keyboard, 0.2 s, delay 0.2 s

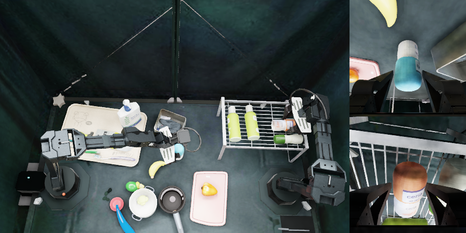R 477 1131 515, -20 98 -2, 9 0 -100, 54. L 30 1224 438, 52 85 10, -19 0 98, 54. Camera 1304, 1 90 44, 100 -1 0

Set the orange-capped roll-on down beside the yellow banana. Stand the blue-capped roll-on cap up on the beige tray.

R> x19 L> x19
